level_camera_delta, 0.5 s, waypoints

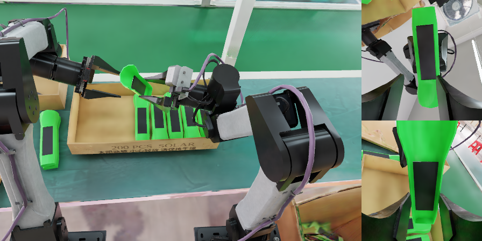R -37 529 454, -99 -4 16, 16 -48 87, 41. L -104 517 449, 94 35 2, 20 -58 79, 47. Camera 718, 8 82 57, 100 -9 0

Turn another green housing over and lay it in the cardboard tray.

R494490493510496502488 L497492499495496495499
